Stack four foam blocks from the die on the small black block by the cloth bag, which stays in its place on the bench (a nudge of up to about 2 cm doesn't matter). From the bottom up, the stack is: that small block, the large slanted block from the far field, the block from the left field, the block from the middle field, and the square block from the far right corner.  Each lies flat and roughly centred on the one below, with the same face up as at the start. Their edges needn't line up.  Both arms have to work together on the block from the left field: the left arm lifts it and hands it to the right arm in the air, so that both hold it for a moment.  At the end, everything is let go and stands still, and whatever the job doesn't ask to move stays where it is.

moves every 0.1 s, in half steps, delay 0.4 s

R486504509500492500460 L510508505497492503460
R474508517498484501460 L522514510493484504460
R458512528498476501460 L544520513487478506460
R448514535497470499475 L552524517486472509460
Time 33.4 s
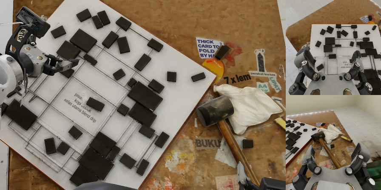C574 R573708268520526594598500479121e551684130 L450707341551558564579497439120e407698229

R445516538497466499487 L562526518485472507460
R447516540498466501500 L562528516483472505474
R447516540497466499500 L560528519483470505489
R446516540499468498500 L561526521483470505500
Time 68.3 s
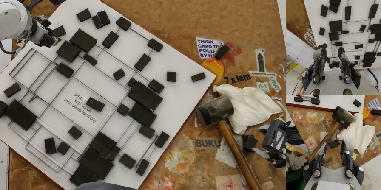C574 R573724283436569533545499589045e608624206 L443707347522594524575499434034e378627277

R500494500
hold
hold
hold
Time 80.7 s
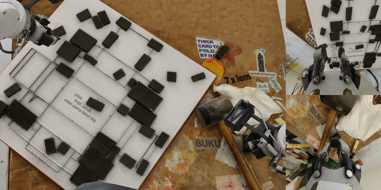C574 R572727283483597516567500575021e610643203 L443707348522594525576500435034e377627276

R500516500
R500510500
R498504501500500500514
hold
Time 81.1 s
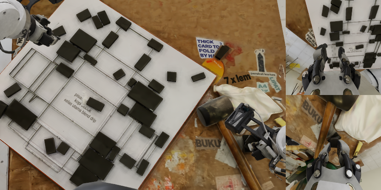C574 R573734283483597516567500574021e610646203 L443707348522594525576500435034e377627276

R500502500500500500496
R498502501500500500490
R498502501500500500506
R500500500500500500512
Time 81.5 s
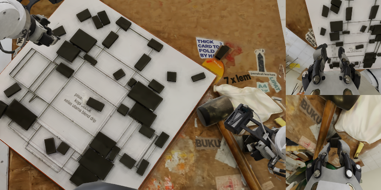C574 R573736283483597516567500574027e609646203 L443707348522594525576500435034e377627276

R500498500500500500508
R500496500
R500484500
R500470500
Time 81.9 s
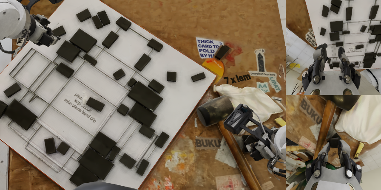C574 R573736283483597516567500574029e609646203 L443707348522594525576500435034e377627276

R501444504
R501424504
R502446506
R501480504e502504493
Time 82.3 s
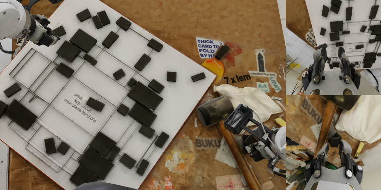C574 R573734282483597515567500574034e610646203 L443707348522594525576500435034e377627276

Re501510496
hold
hold
hold
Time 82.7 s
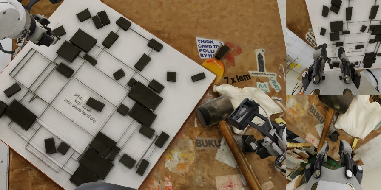C574 R573724283483597516567500574034e610643201 L443707348522594525576500435034e377627276

R488494510500504500506
R478488522501510502506
R460488540503518503500
R452492549503526501500
R454496540501520502500
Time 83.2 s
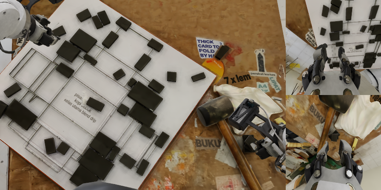C574 R573724283483597515568500574035e610644202 L443707348522594525576500435034e377627276

R454500540503520501500
R452502547503526501500
R450502541501520504500
R453502542503520501500
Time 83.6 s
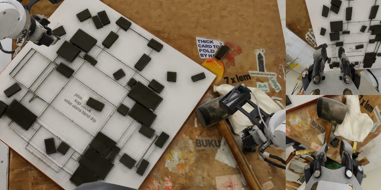C574 R565722290484597519577500564039e608644208 L443707348522594525576500435034e377627276

R452504547503526501500
R450502541503520503500e467526542
R453502542503520501500e465526541
R447506546501526502500
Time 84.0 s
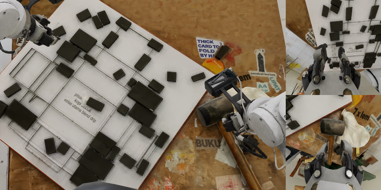C574 R557722299487596523587500550039e603646217 L443707348522594525576500435034e377627276

R448504542503522501500
R452508540503522501500
R450512547503524501500
R451512543503522503500
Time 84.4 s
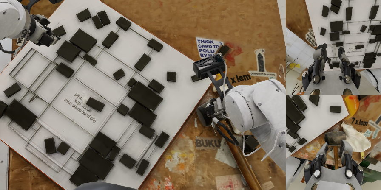C574 R547723308491596527594499534039e596650226 L443707348522594525576500435034e377627276

R452518540503522501500
R454524542503524501500
R452524540503520501500
R472516524501512502500
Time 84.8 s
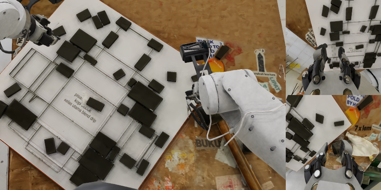C574 R538724317495595530598499518039e587653235 L443707348522594525576500435034e377627276

R477514520500510500500
R479516521500512500500
R474516519501510502500e461522510
R484514516501510502500e468522506
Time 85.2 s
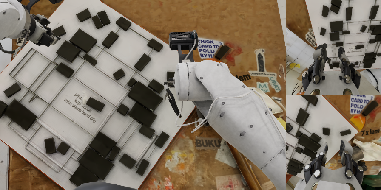C574 R529728324499595532600500504039e576656241 L443707348522594525576500435034e377627276

R484514509501510502500
R486510509500508500500
R488508508
R490508509500506500500
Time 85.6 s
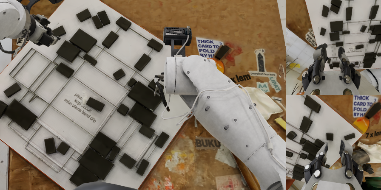C574 R526731328501594533600500497039e569659244 L443707348522594525576500435034e377627276

R490508509500506500500
R490508507
R494504506
hold
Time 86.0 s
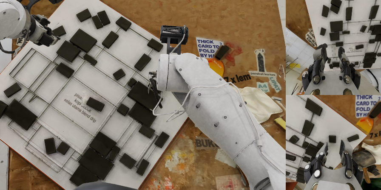C574 R523733330503594533600500492039e565660245 L443707348522594525576500435034e377627276

hold
hold
hold
R500516500
